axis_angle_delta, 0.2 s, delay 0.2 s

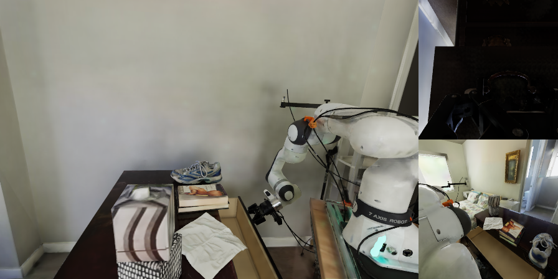R 424 -360 -238, 74 40 -54, -47 88 0, 71. Camera 282 672 507, 34 -90 -26, -93 -37 5

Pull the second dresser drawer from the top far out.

position: -2.3 -1.2 0.1; rotation: 0.00 0.55 0.84 0.9; gripper: 3.1
